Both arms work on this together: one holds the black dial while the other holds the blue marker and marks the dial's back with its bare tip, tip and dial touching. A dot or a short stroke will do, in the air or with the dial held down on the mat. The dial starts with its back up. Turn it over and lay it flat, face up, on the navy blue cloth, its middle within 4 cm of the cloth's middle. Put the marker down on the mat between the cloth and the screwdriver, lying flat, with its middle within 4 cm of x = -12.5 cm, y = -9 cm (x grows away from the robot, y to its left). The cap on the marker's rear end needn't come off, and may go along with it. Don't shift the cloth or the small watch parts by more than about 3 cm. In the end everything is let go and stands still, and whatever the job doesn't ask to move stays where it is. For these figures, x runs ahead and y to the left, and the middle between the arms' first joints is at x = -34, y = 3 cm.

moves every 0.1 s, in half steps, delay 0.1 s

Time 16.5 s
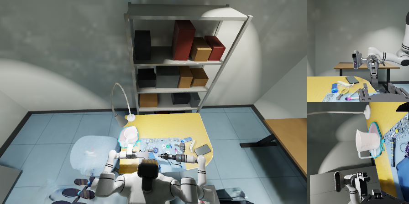C549 R519757324403520515518598489000e594746260 L513755324600502501501497400054e419754270

R500512500497500484514 L486500501
R498524500495500470507 L474500501
R498526502498500464506 L468504502500502500500
R498528500497500462500 L470504501
R498528500497500460505 L472502501
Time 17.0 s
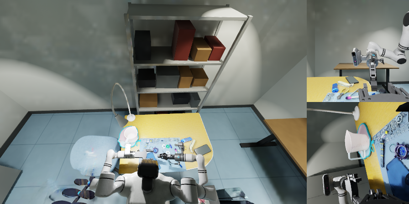C549 R518761323409539514537592485007e598743262 L508755324600502501501498400054e417753271

R498528502497498460505 L473502499500502500500
R500526502497498462507 L476504500e479490510
R500524502497498462505 L478502502500504500500e479490510
R498524502497498462507 L478502502
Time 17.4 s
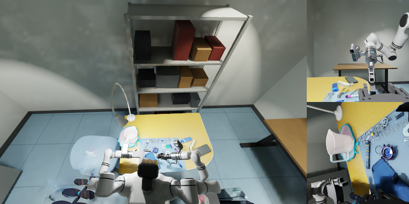C549 R517767323423563511560577480014e603737272 L503755324600501499499498400054e414752272

R498522502499496462505 L482502499
R500522502499496462507 L484502499502502500500
R500522502499496462505 L484502501
R498520502497496462506 L486502502
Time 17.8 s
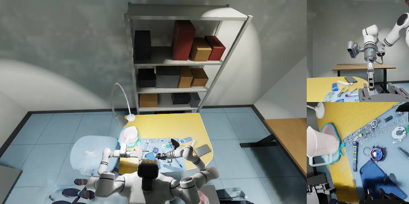C549 R517772323443582508579557477021e602730291 L500755324600500497497499400054e412750273

R498518502497496462500 L488502502500502500500
R496516503498496464500 L490502500
R494514501498496466500 L492502499
R494508501498496478500e442486549 L494502501500502502500
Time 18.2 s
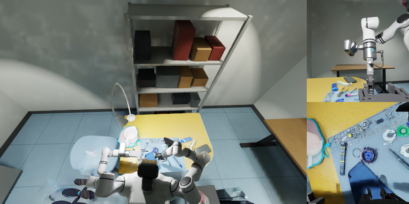C549 R518777323467594505591533475026e591722310 L498755324600500496496500400054e411750274

R496508499498496480500e444490539 L496502501
R500512498495500474500 L496502501
R496510499498498478500 L496502501500502500500
R496510499497496474500 L496502501
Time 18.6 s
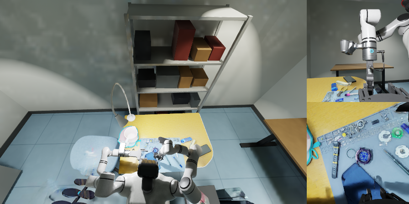C549 R517779323483599503595517475026e579718320 L497755324600500495495500400054e411750275

R498512498494498467500
R493506497496498478500
R495500497499496494500e481482509
Re501488504
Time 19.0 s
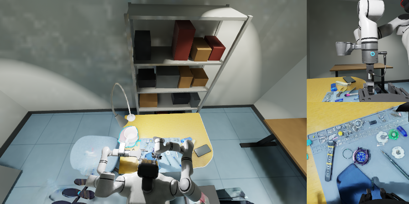C549 R517780323499600500597501476026e567714325 L497755324600500495495500400054e411750276

hold
hold
hold
R502528502502502500500
R504552501502504498500
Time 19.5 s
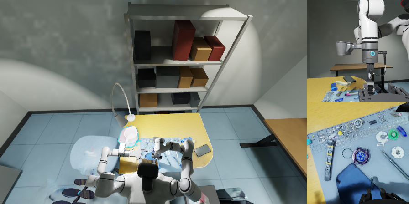C549 R517781324500600500597501476026e567714325 L497755324600500495495500400054e411749276

R502542498
R498530498
R498532500
R500522498
